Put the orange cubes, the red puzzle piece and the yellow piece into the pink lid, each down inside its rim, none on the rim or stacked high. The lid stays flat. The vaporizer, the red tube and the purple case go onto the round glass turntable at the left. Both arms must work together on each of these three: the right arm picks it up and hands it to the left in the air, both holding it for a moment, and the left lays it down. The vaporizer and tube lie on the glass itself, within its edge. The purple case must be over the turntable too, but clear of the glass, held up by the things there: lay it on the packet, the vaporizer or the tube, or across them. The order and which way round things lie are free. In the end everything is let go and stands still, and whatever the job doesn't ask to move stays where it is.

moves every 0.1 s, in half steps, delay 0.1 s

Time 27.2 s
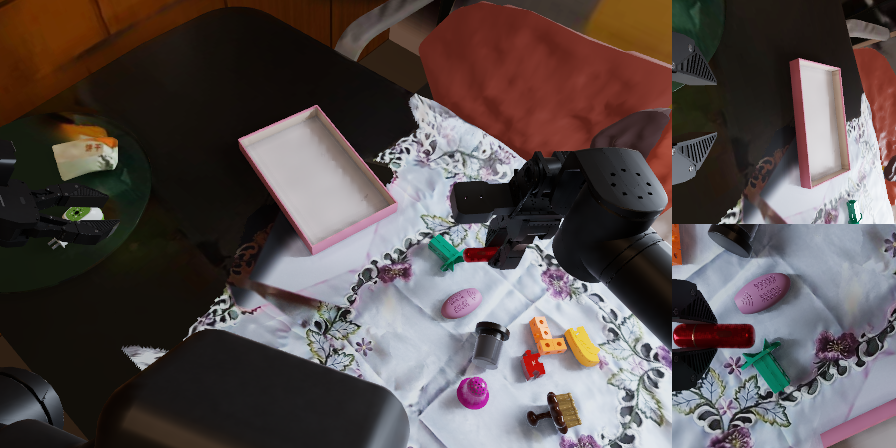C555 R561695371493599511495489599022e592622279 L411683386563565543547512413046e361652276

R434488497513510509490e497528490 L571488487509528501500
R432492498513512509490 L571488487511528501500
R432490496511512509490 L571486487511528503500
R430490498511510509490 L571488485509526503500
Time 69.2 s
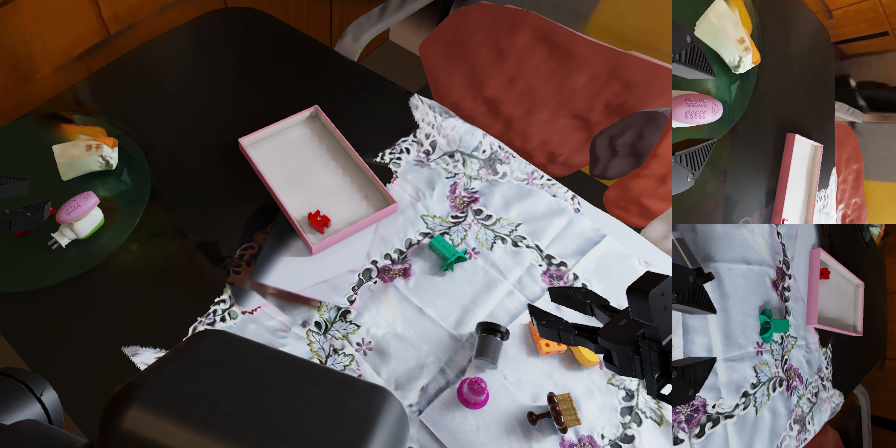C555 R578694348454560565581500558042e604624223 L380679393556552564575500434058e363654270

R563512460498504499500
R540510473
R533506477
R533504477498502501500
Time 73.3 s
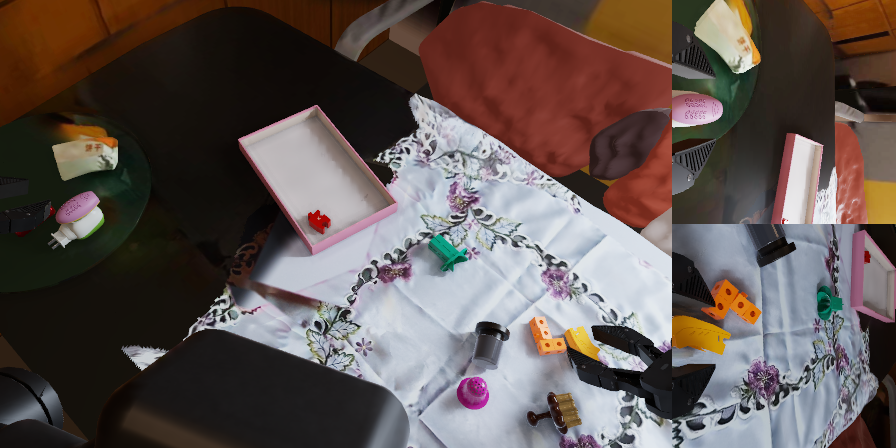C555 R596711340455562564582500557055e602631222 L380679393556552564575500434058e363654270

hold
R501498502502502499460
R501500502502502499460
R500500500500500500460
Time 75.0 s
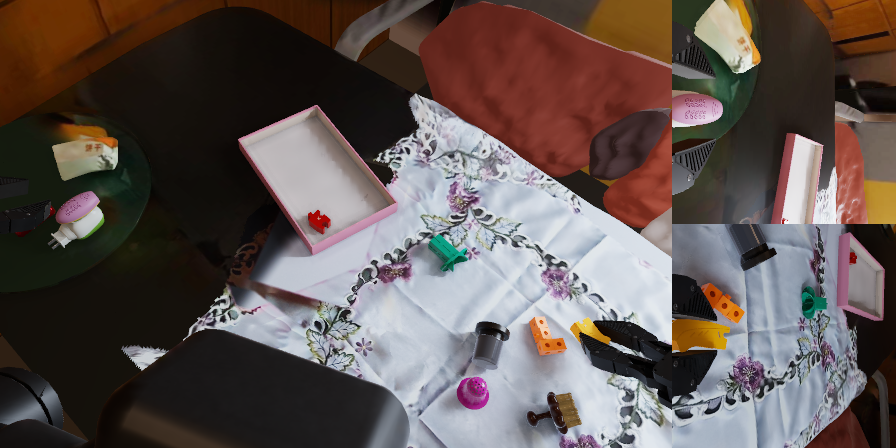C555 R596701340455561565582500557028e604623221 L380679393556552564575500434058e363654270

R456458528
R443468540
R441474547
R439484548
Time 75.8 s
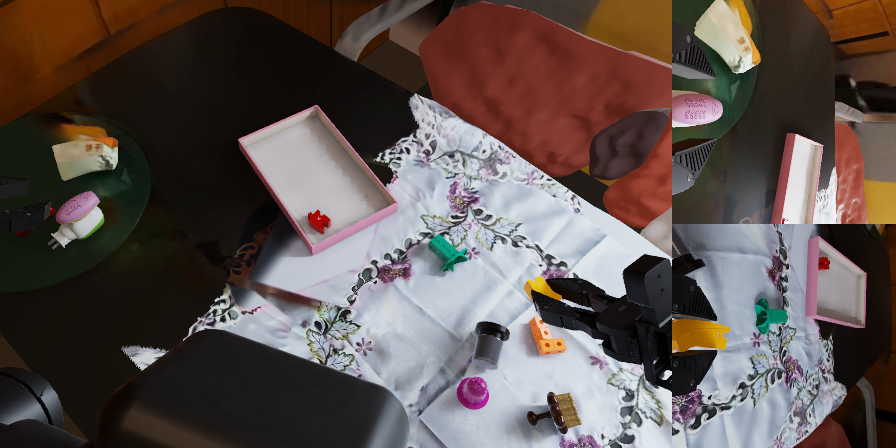C555 R576693355456562565583500556028e603630227 L380679393556552564575500434058e363654270

R437494548502500501490
R437494548e477552542
R437496547e474550546
R437492548
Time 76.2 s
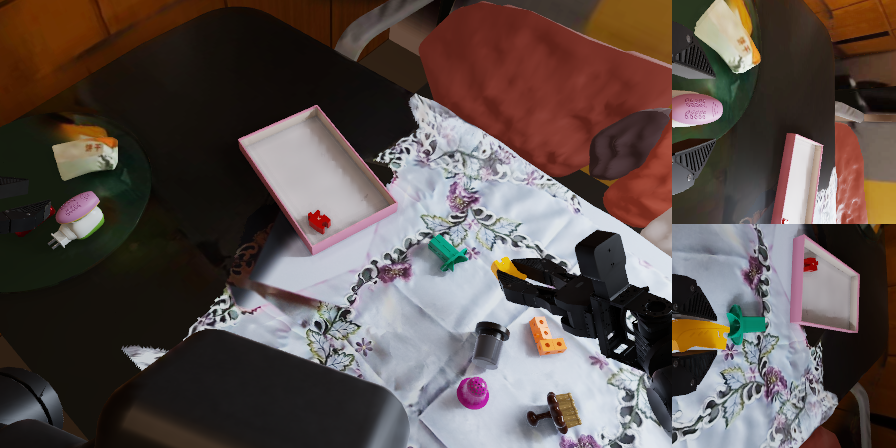C555 R565693364456562565583500556028e599639235 L380679393556552564575500434058e363654270

R437492548
R437496547
R437498547500500500490
R439498548
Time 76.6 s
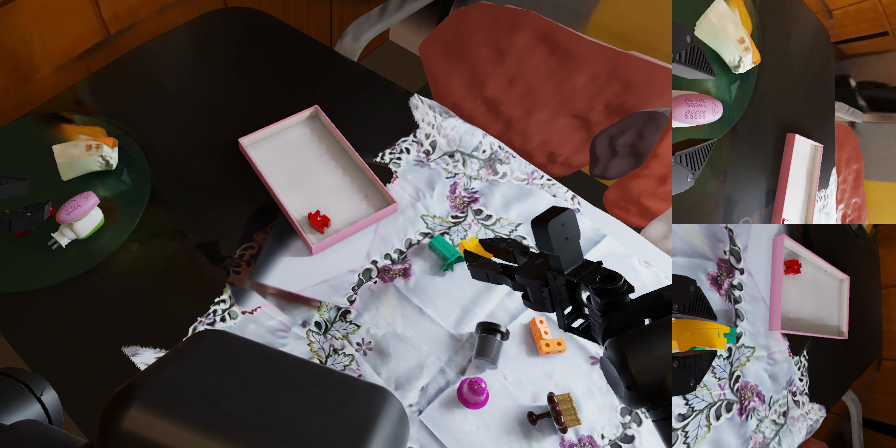C555 R553692373456561565583500556028e594647245 L380679393556552564575500434058e363654270

R437496548502500501490
R441498547
R438500544
R439498546
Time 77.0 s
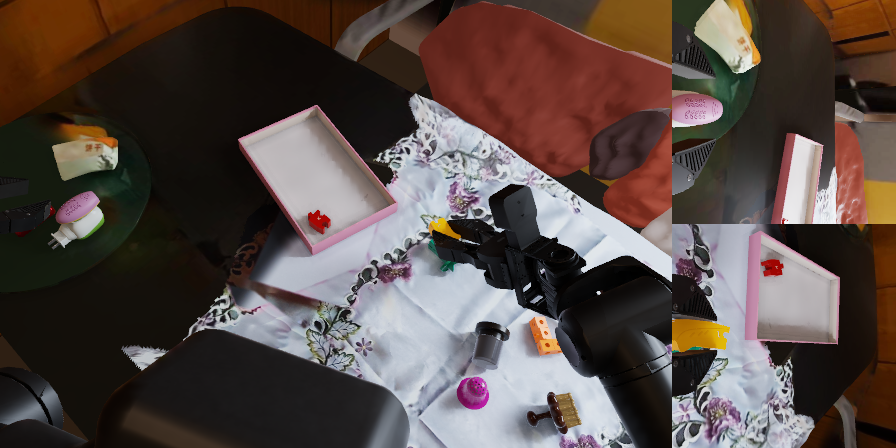C555 R541692382456561566583500555028e588651256 L380679393556552564575500434058e363654270

R439498546
R441500545e452518555
R439500546500502500490e449516553
R437498547
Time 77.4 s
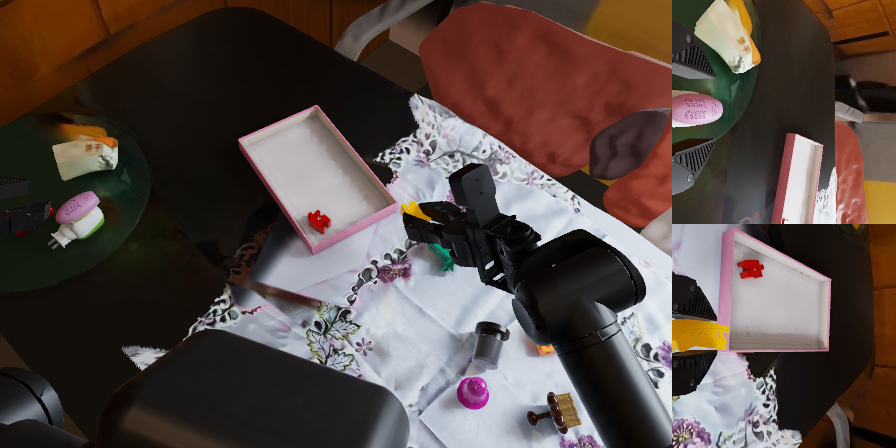C555 R530692391457561566584499555028e580654266 L380679393556552564575500434058e363654270

R439500546
R441508545
R441514545
R445522544
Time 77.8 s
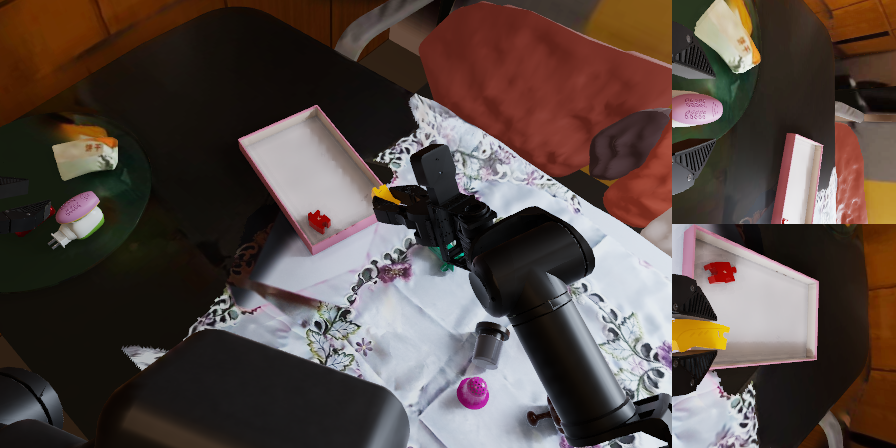C555 R518693400457561567584500554028e571655276 L380679393556552564575500434058e363654270

R448526543
R468520526
R479524519
R485530519
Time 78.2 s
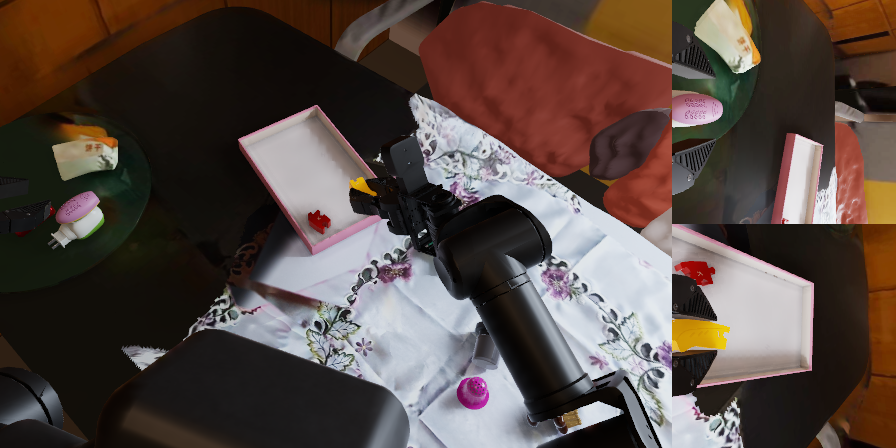C555 R510697407457560567584500554028e563655282 L380679393556552564575500434058e363654270

R477534515
R483524512
R490520507
R494520506
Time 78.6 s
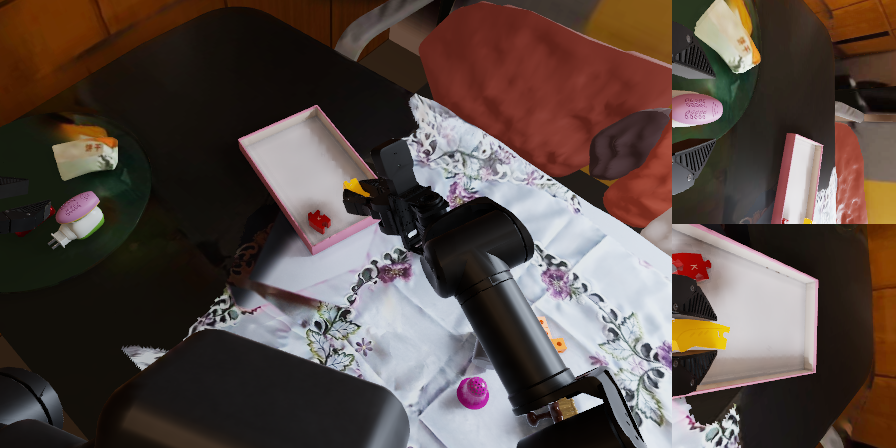C555 R508703410457560567584500554028e559655285 L380679393556552564575500434058e363654270

R495520504e502490508
R493516504e505488509
R501512504
R501512504
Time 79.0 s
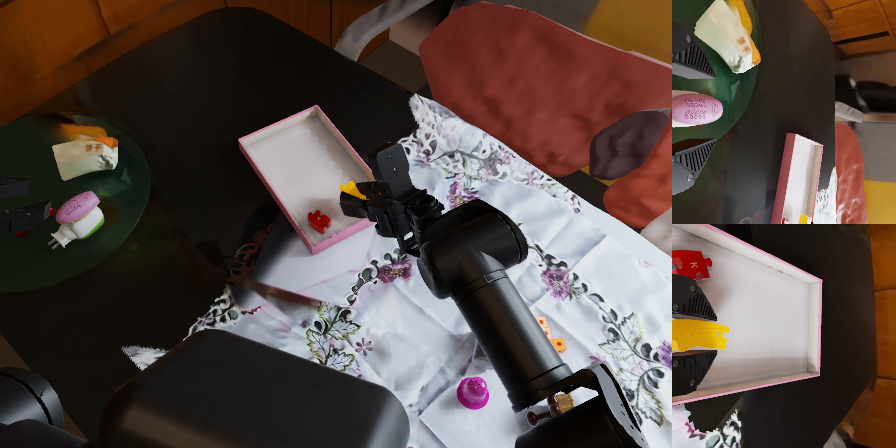C555 R506706411456560567584500555028e559654286 L380679393556552564575500434058e363654270

R497512503
R495512504
R494508502
R496504501
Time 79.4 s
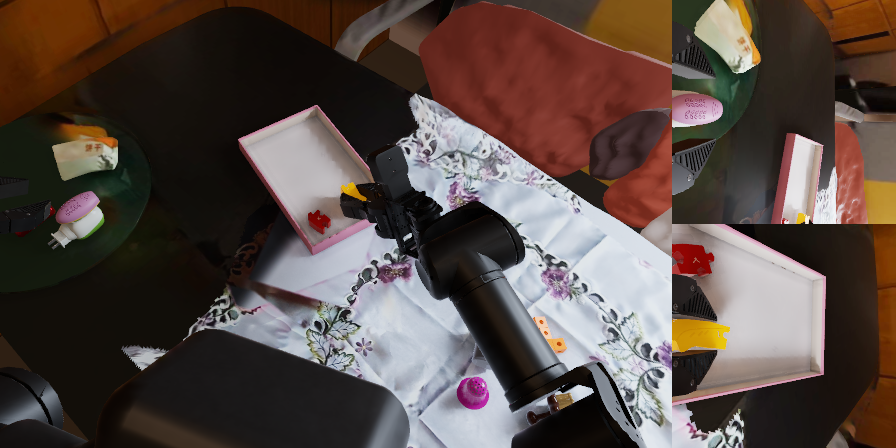C555 R506708412457561567584500554028e558654286 L380679393556552564575500434058e363654270

Re507492504
Re507492504
hold
hold
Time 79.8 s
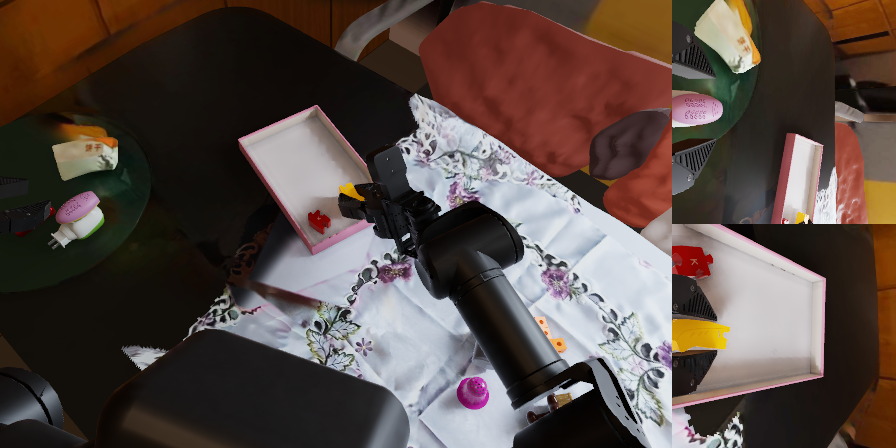C555 R506708412456560567584500555028e558653287 L380679393556552564575500434058e363654270

hold
hold
hold
hold
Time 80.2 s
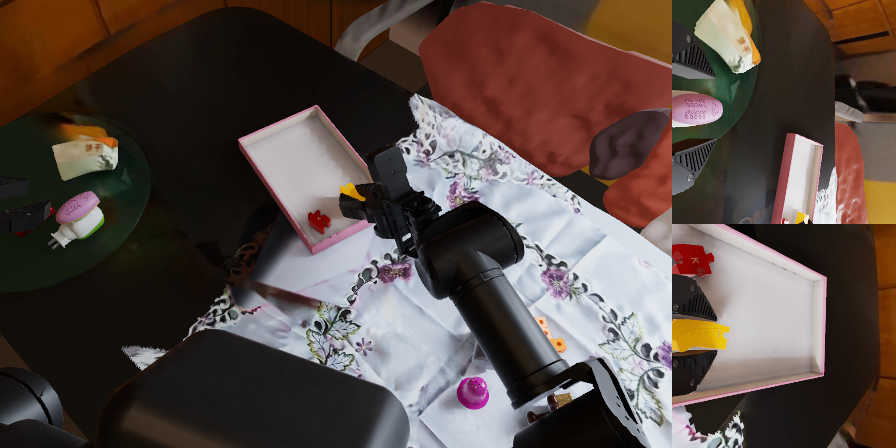C555 R506708412457561567584500555028e558653287 L380679393556552564575500434058e363654270

hold
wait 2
R502500499500502500516
R502498499500500500516
R498498499500500500514
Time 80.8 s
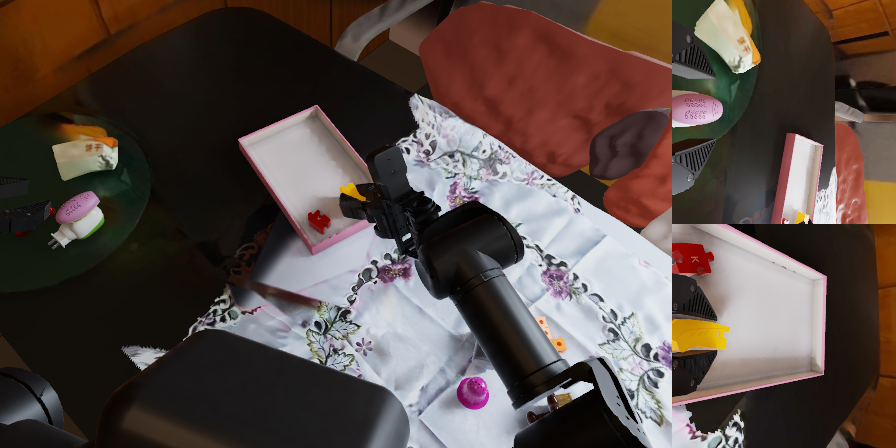C555 R506708412457561567584500554033e559653287 L380679393556552564575500434058e363654270

R500498500500500500507
R504476493
R508456485
R519440480e545486488
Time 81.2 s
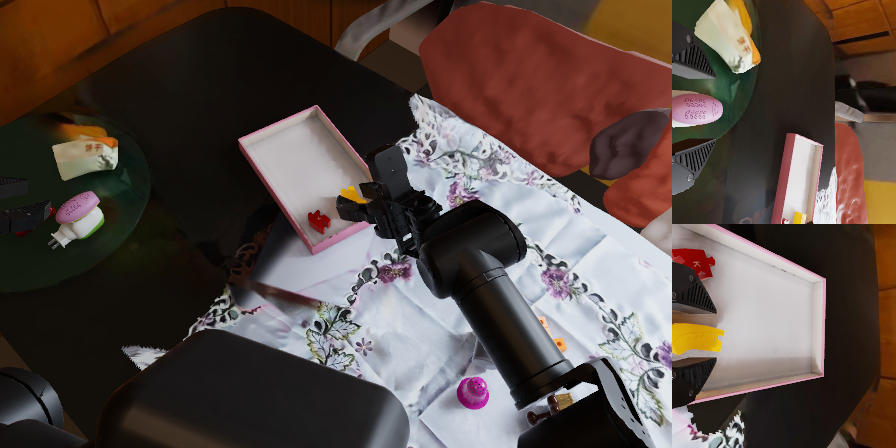C555 R506706411457561566584500555043e560653286 L380679393556552564575500434058e363654270

R523440474500502500500e548484485
R536450466499506498500
R540458459498508499500
R547474454496508499500
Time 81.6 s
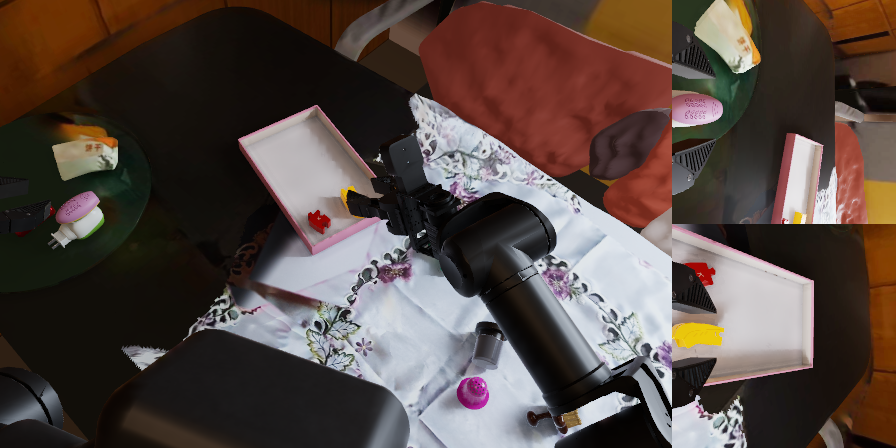C555 R512695405459562567585501552043e569651282 L380679393556552564575500434058e363654270

R549482454495510497500
R552492451495510497500
R550494451498508499500
R554502452496510499500
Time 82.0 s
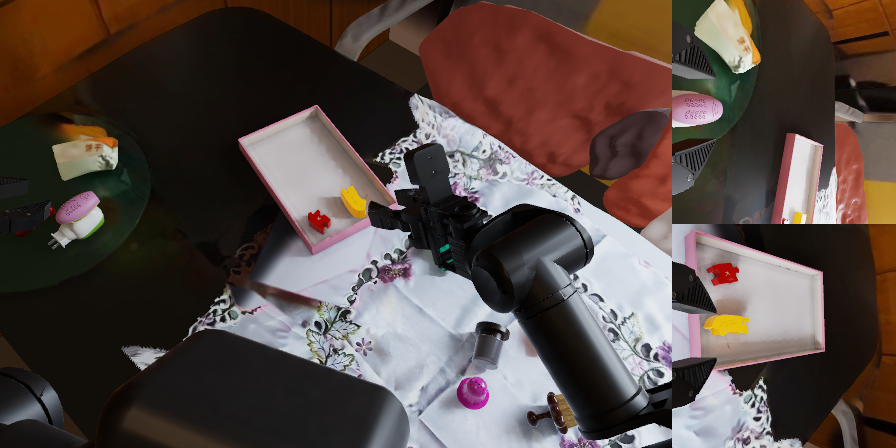C555 R521692395464564567588501547043e576652275 L380679393556552564575500434058e363654270

R552504451496510499500
R552504451495510497500
R552506451495510497500e517514453
R552504451496510499500e514514452
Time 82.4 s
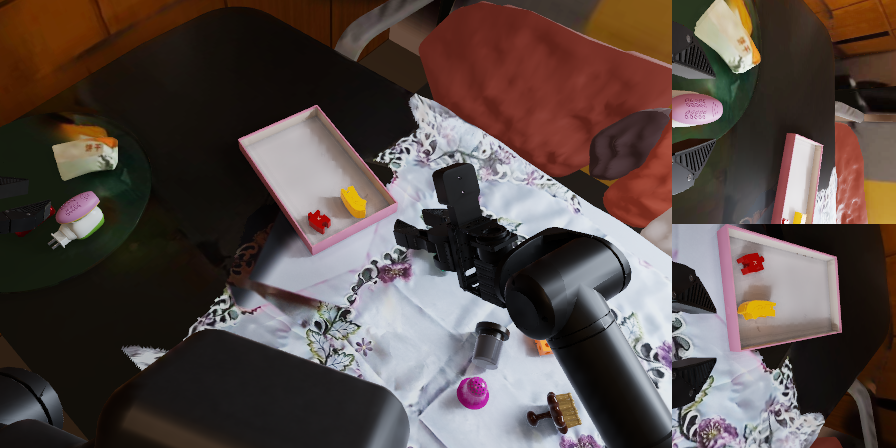C555 R532693386469567567591501540043e581653266 L380679393556552564575500434058e363654270

R552506451496510499500
R554506450495510497500
R554504450495510497500
R554504450496510499500
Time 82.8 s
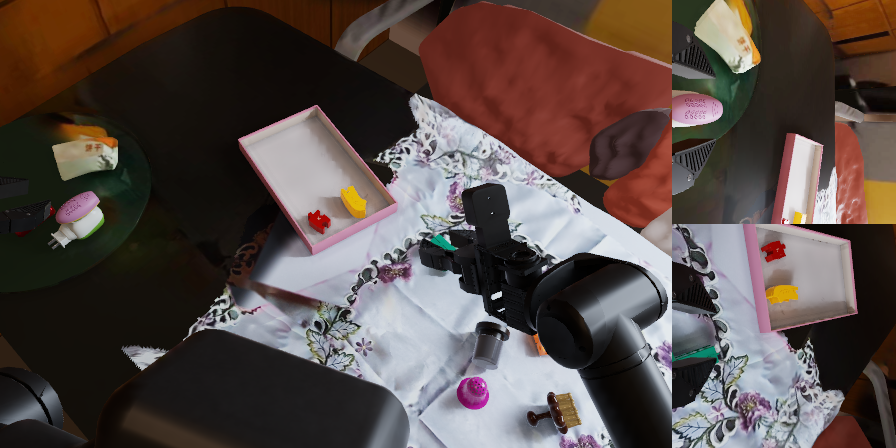C555 R542693376474570567594502534043e585654257 L380679393556552564575500434058e363654270

R554506450496510499500
R554508450495510497500
R554506450495510497500
R554506450495510497500e510498451
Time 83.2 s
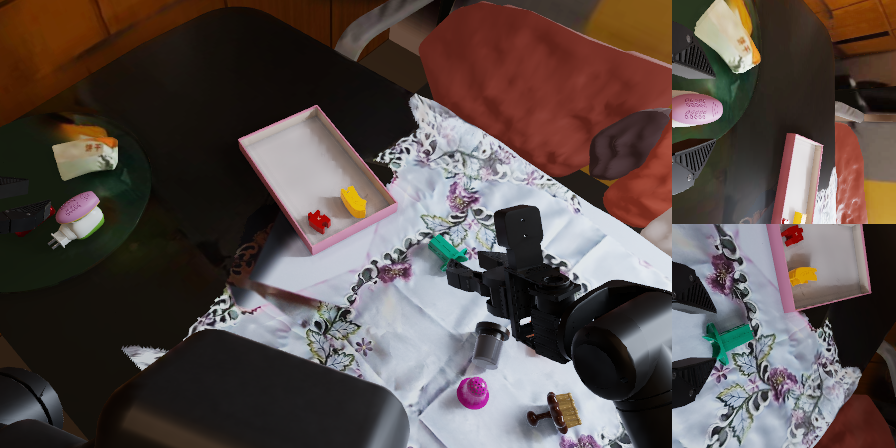C555 R552694366479572567596502527043e589653247 L380679393556552564575500434058e363654270

R554506450495510497500e510498451
R551506449495510497500
R553506448495510497500
R554506450495510497500
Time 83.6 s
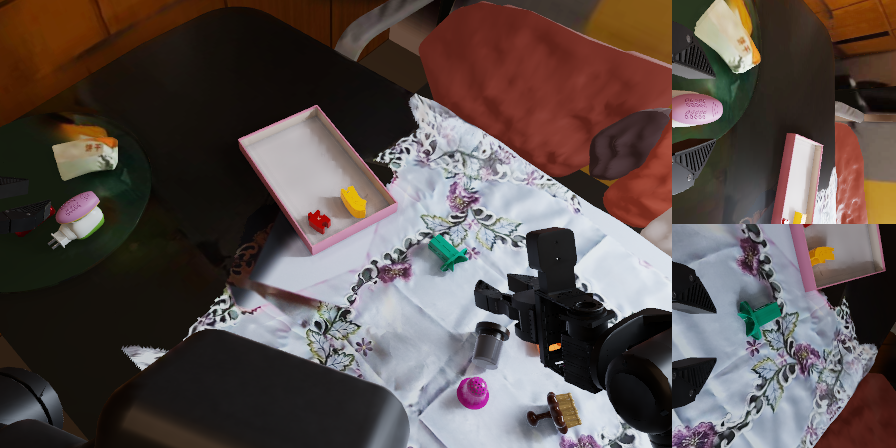C555 R562695356485574565598502521043e591651238 L380679393556552564575500434058e363654270

R556506449495510497500
R554506450495510497500
R554506450495510497500
R532504467498506499500
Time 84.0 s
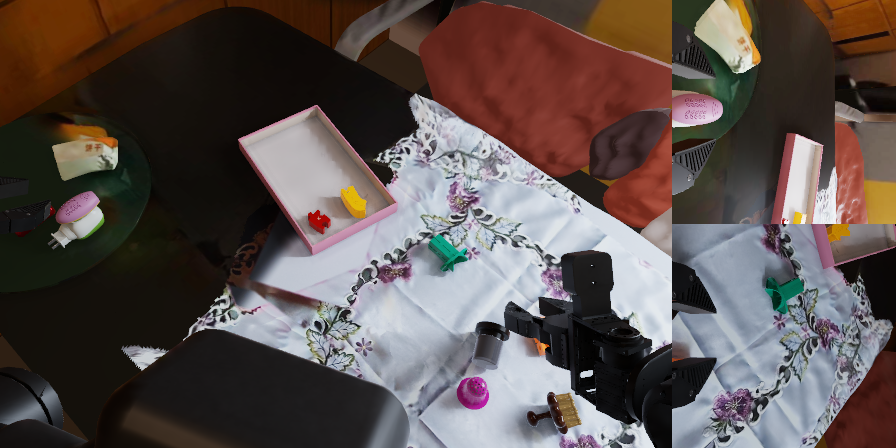C555 R573696347490576564599501514043e594647228 L380679393556552564575500434058e363654270

R527504471498506499500e500494473
R526504469496506501500e498494473
R530504470496506499500
R521502479
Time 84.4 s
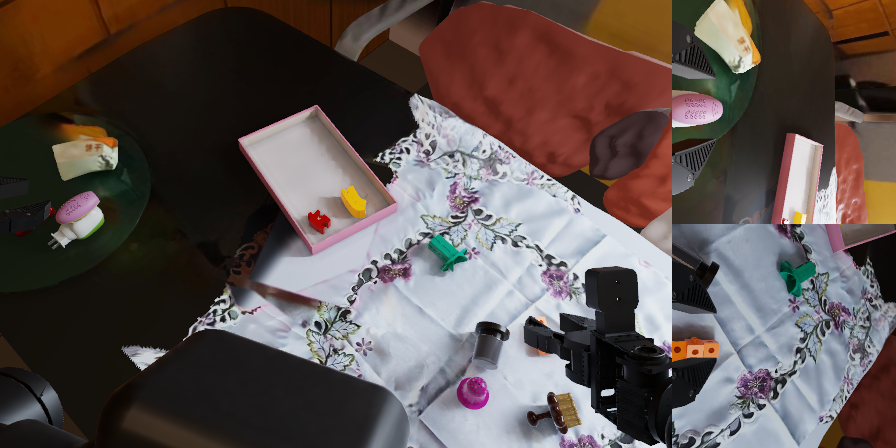C555 R579696341493578563600501510043e595645222 L380679393556552564575500434058e363654270

R514502483
R514502485
R516502485
R512502486
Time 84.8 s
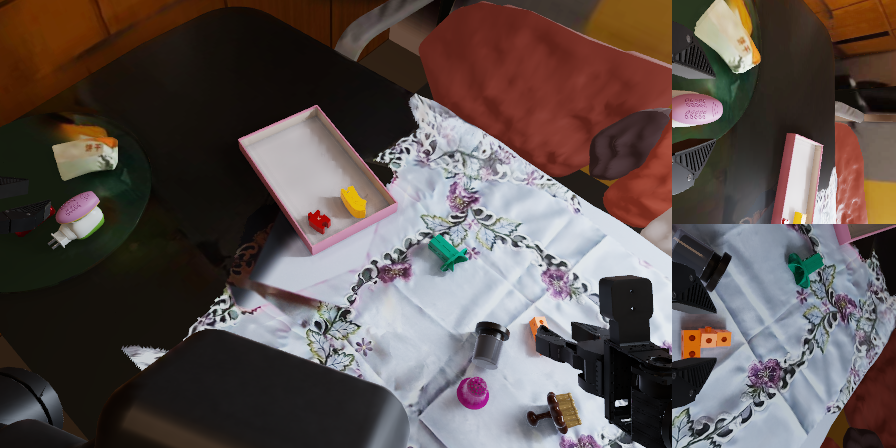C555 R582697338494578562600501509043e596642219 L380679393556552564575500434058e363654270

R509502489
R508502491
R508500491
R510500491500502500500
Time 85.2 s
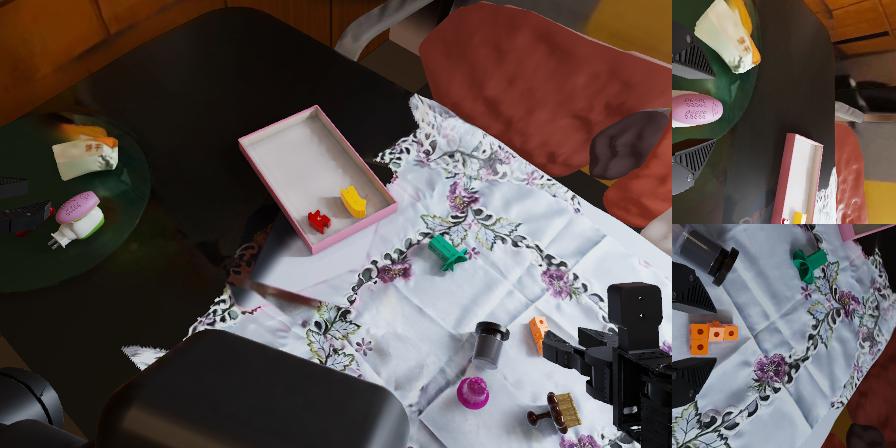C555 R584697336494578562600501509043e596641216 L380679393556552564575500434058e363654270

R508500491
R503500495
hold
hold
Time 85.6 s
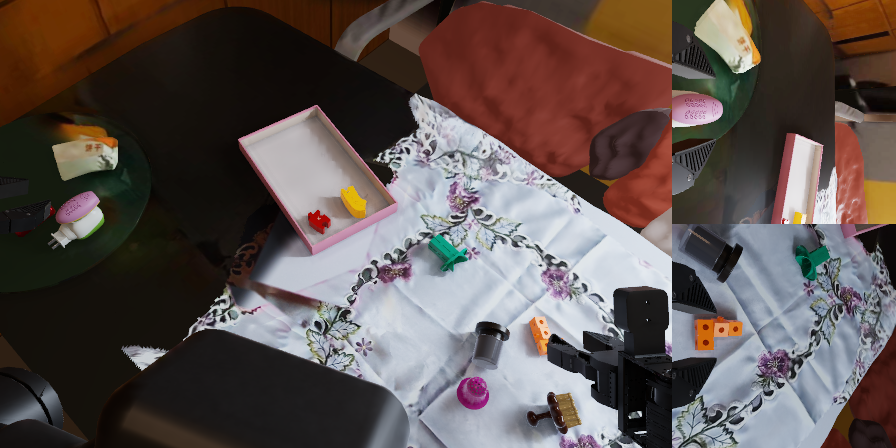C555 R586697335495578562600501508043e596640215 L380679393556552564575500434058e363654270

hold
R499504502500500500518
R499510504500500500518
R499526509500504500514
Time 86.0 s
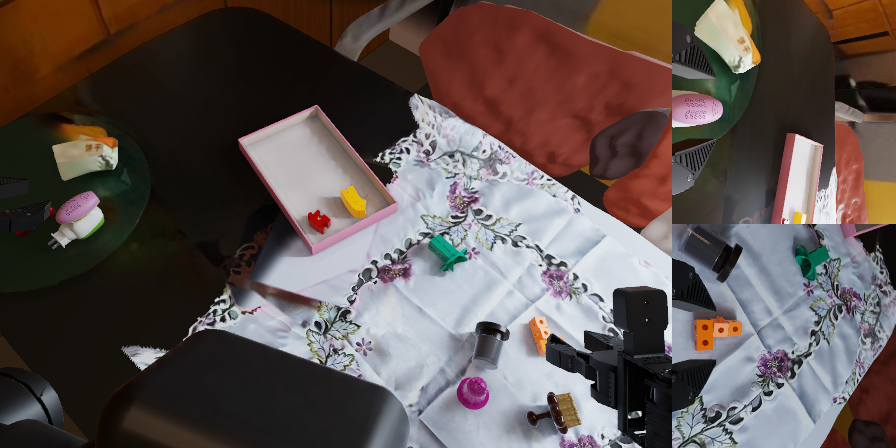C555 R586697335495578562600500508051e595641215 L380679393556552564575500434058e363654270

R498538513498506501506
R493544512
R498536513500502500500
R497530509
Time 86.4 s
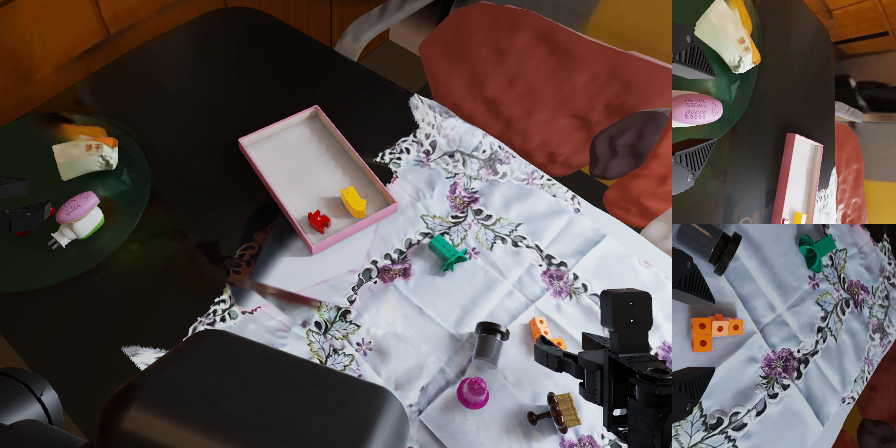C555 R585704337497578562600500505061e594644217 L380679393556552564575500434058e363654270

R498520507500502500500
R497516505
R500516506
R501516504
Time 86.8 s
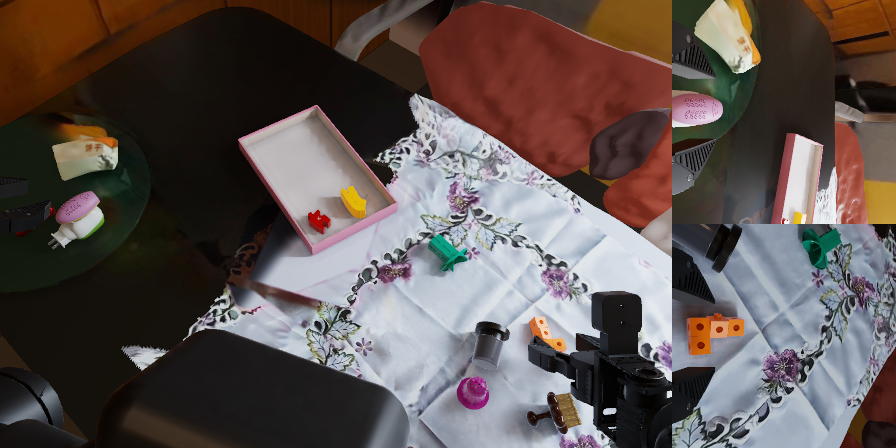C555 R585708338497578562600500504061e593646218 L380679393556552564575500434058e363654270

R499512504
R499512504
R499512504
R499512502
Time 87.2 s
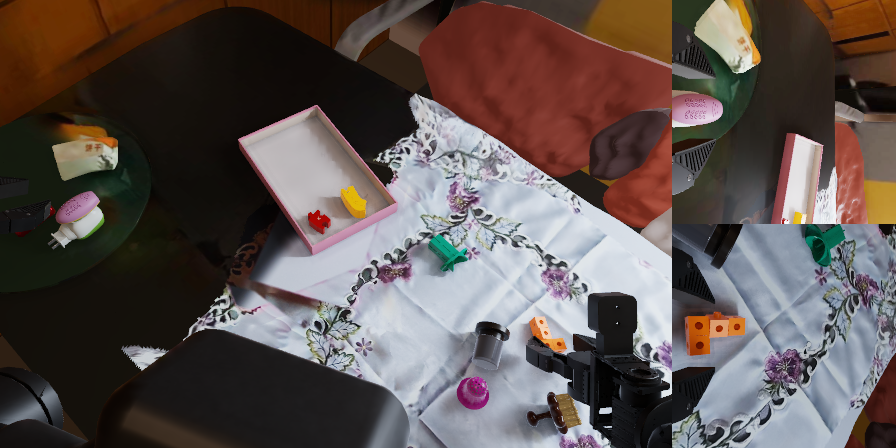C555 R585711339497578562600500504061e592647219 L380679393556552564575500434058e363654270

R499508502
R499504502
hold
hold
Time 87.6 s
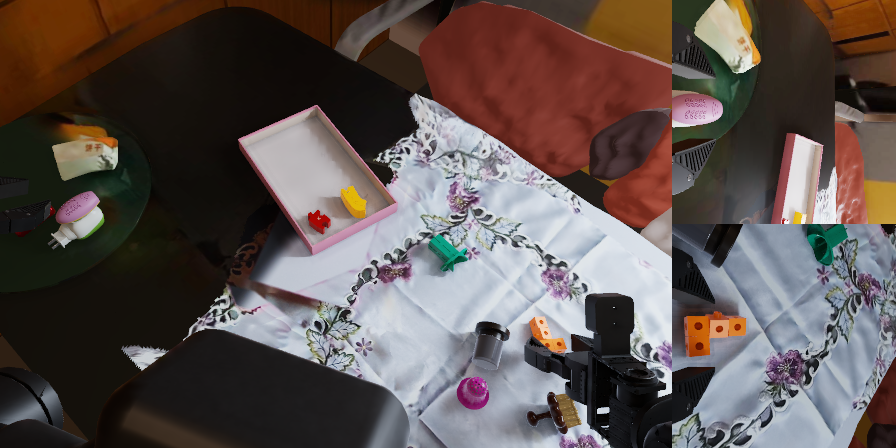C555 R585712340497578562600500504061e592648219 L380679393556552564575500434058e363654270

hold
hold
R500502500500500500460
R500502500500500500460
R499500498500500500460
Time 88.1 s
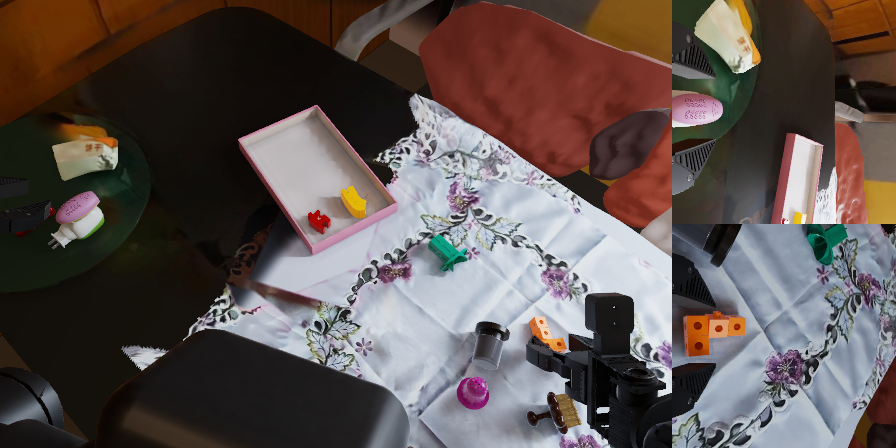C555 R585712340497578562600500504046e592648219 L380679393556552564575500434058e363654270

R499500498500500500463
R499500498500500500463
R500500500500500500463
hold
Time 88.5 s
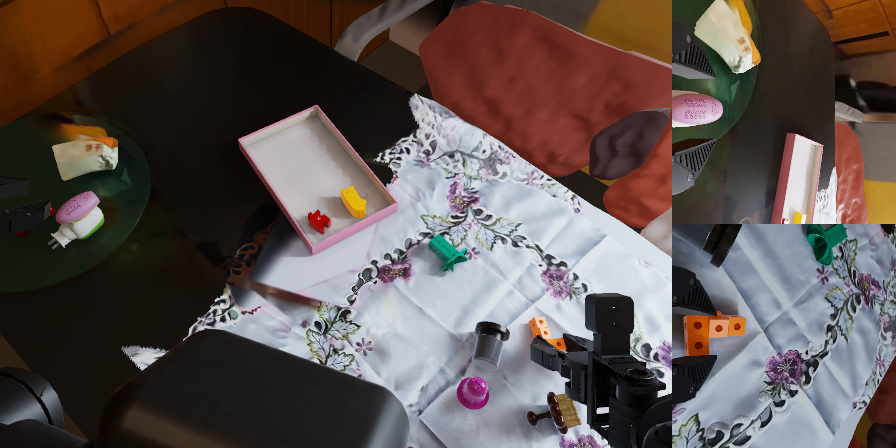C555 R585712340497578562600500504038e592648219 L380679393556552564575500434058e363654270

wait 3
R501476496 L522500495501502502484
R501452491 L544500493502506501484
R499434496501498498490 L562504489504514501487
R489432499501496496490 L564506489507520502495
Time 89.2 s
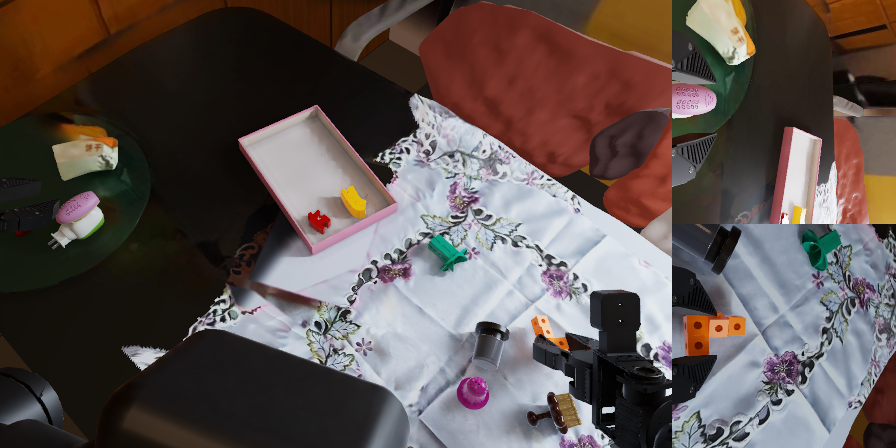C555 R584707338496579561600501504038e593646219 L386679392558552563573502431046e364654270

R474436510501488491490 L565504488509526501500
R462442518505480488490 L566502490509526501500
R448456520505476488490 L564504491507524502500
R439466521503476489490 L566504490507526504500
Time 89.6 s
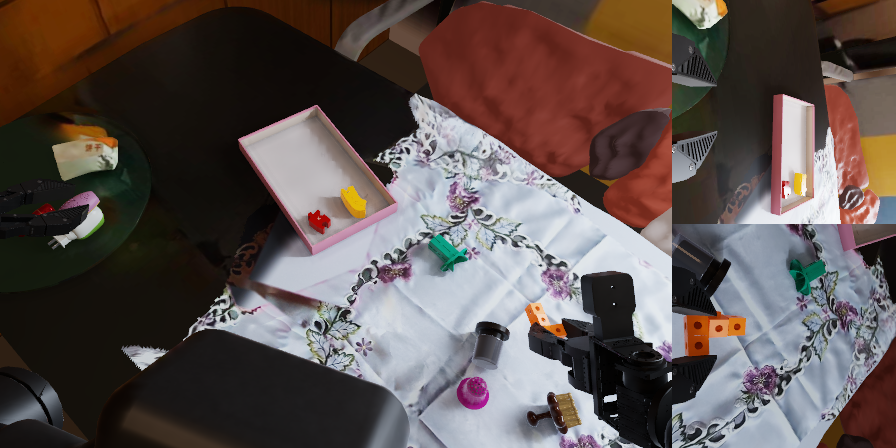C555 R578696340495579562599495514038e596644223 L399679390567549555560507421044e364655271

R437474526503478489490 L566502490509526503500
R434478531503478491490 L566502490509526501500
R432484529503476491490 L565504488509526501500
R432484529503476489490 L564504491509524501500
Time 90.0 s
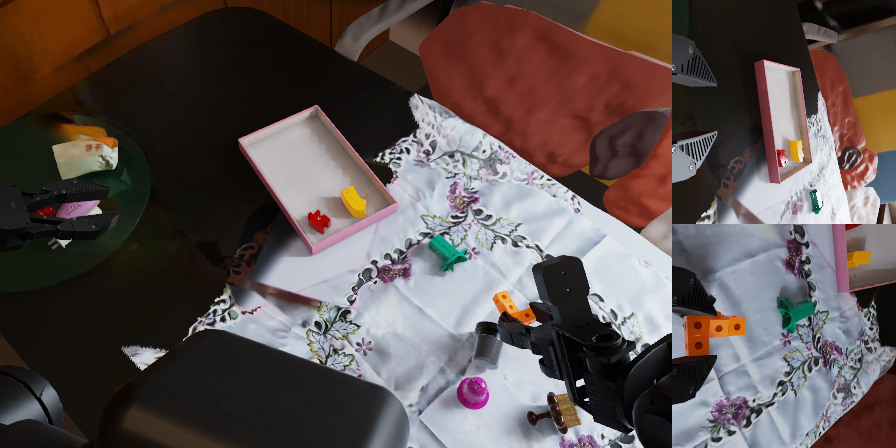C555 R565692344491579561595488529038e596644231 L412679388575547545545514412044e364655275

R431486527503476489490 L564504491507524502500
R432484529505476490490e502492556 L566504490507526504500
R431486527505476490490e502486556 L566502490509526503500
R435488526503476489490 L564502489509526501500
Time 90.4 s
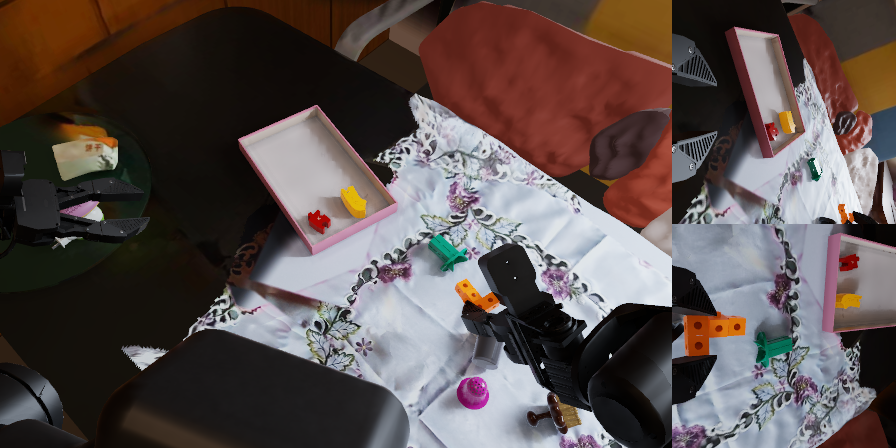C555 R552690349487578561588480544038e595645242 L425680386582547535528520406044e364656281

R431488527503476489490 L564504489509526501500
R432486529503476489490 L564504491509526503500
R429488528503476489490e493478567 L564502491507526504500
R431486527503478489490e494470569 L564502491507524502500
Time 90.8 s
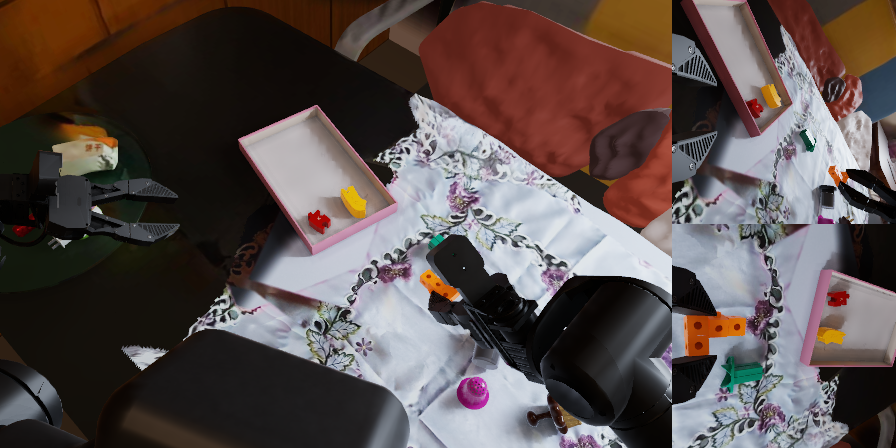C555 R539688354483579559577473558038e593644255 L438680383586546522510527404044e365656288

R435488528503478489490 L564502491509524501500
R435488528503476489490 L565504488509526501500
R435490526503476489490 L566502490509526503500
R435488526503478489490 L564502491509526503500
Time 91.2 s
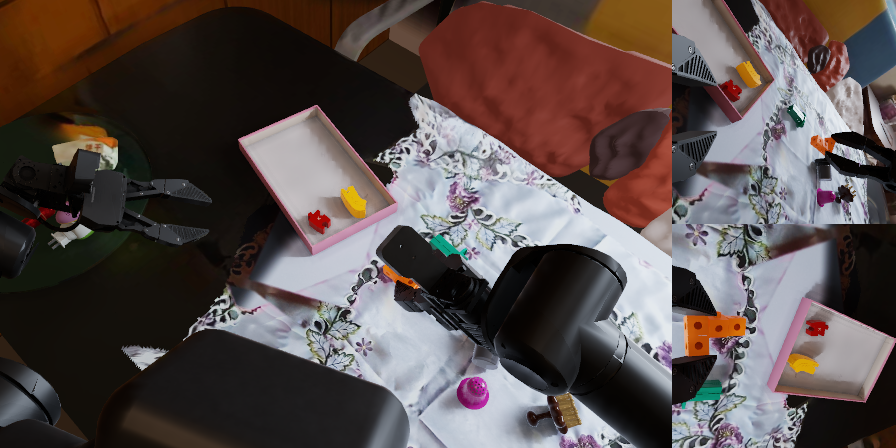C555 R525686359480579557565467569038e591640267 L450681381588547510493533406044e368656297

R435488526503478489490e480458565 L564500489509526503500
R433488527503476489490e480450565 L564502491509526501500
R438488530503476489490 L565502488509526501500
R435488528503478489490 L565504488507524502500
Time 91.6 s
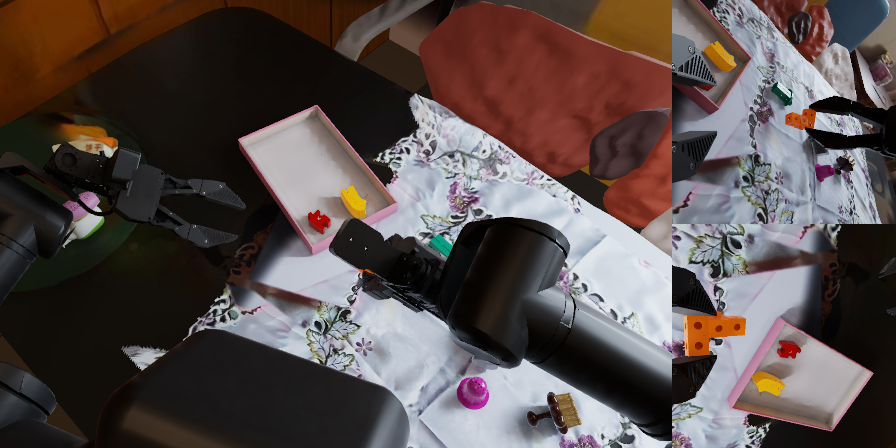C555 R512685363477580555550462578038e586633280 L463682379587549497475538411044e374657307

R439490525503484491490 L564504484507524502500
R438490523502488493490 L566504484509522501500
R465494515501494498490e478474532 L566504482506514500500
R488496508e496474514 L563506481502506499500
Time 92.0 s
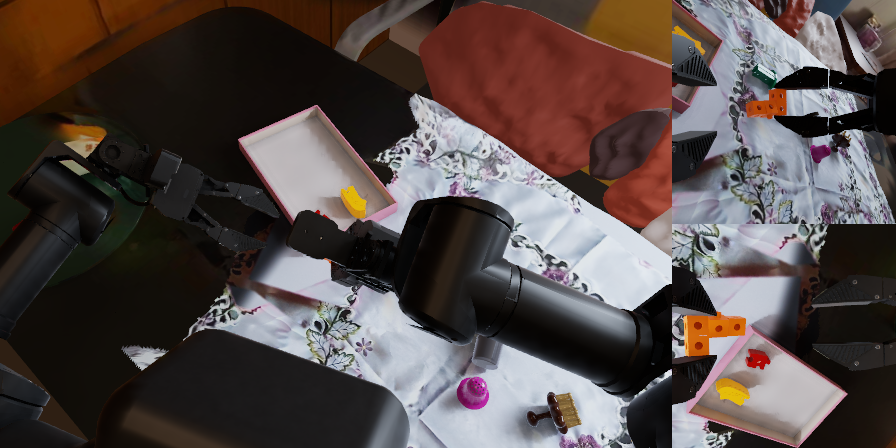C555 R500683367475581553540459582038e580629289 L475683376585551486462542418044e381659314

R506498506 L540504488
R503498503 L534502488
L536504487
Re502480506 L539504484
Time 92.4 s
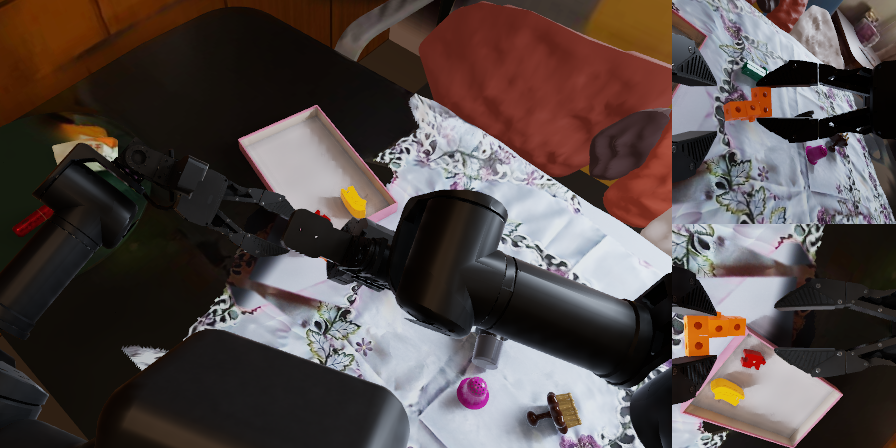C555 R499683368475581553539458582038e579626290 L483684373585551485461543419044e385661315

Re504476505 L526502490
R506498505 L520502492
L520502492
L520502492
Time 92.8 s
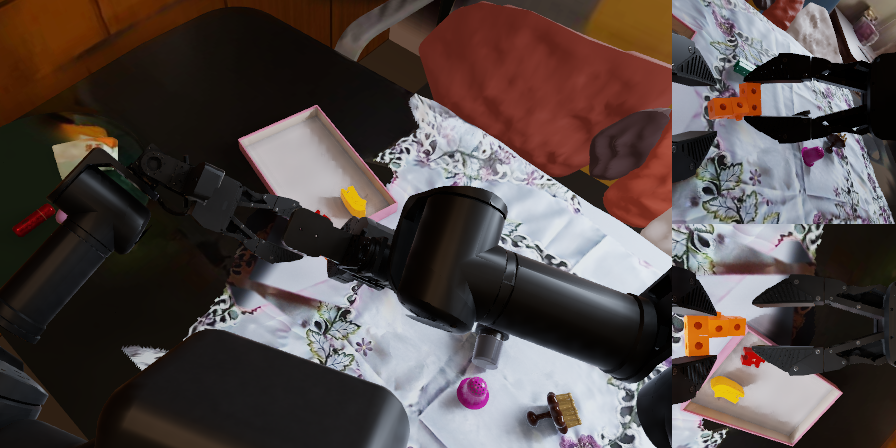C555 R500683368475581554539458582038e580623291 L488685371585551485460543419044e387663315

L517502493
Re502476506 L515500495
Re502474506 L515500495
R503498503 L515500495
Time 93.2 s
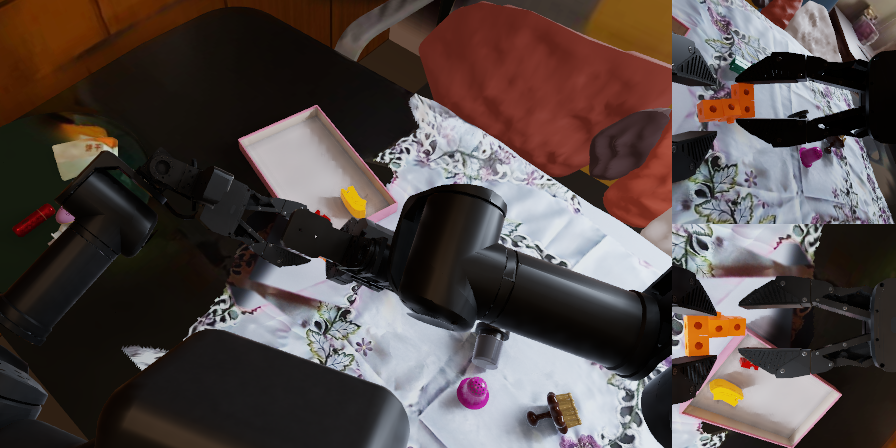C555 R499683368475581553540458582038e580622291 L491685370585551485460542419044e388664315

L513502494
L509500495
L506500498
L504500499
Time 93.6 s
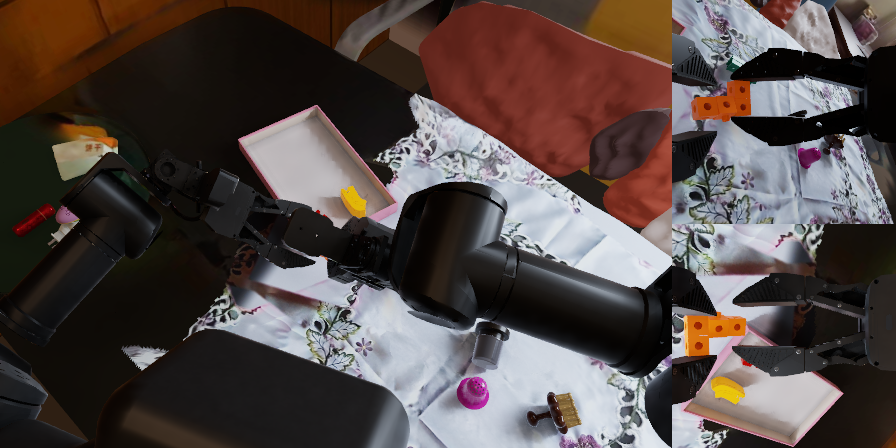C555 R500683368475581553540458582038e580621291 L492686370585551485460543419044e389664315

L504500499
hold
hold
hold
L502500499500500500460
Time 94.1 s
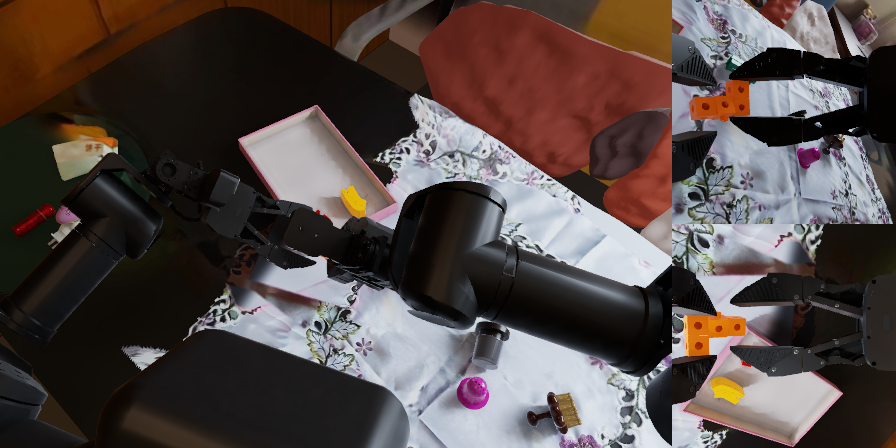C555 R499683368475581553540458582038e580620291 L493686369585551485460543419044e389664315

L502500499500500500460
L500500500500500500465
L500498500500500500482
L500498500500500500482
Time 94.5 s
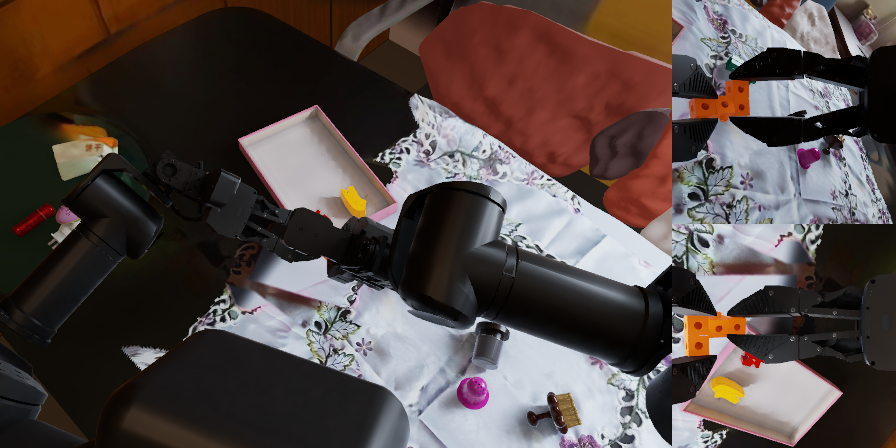C555 R499683368475581554540458582038e580620291 L493686369585551485460542419019e389664315

L500498500500500500482
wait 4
R499500498500500500522
R499500498500500500522
R500500500500500500520
R502500499500500500509
R515492489 L479506513
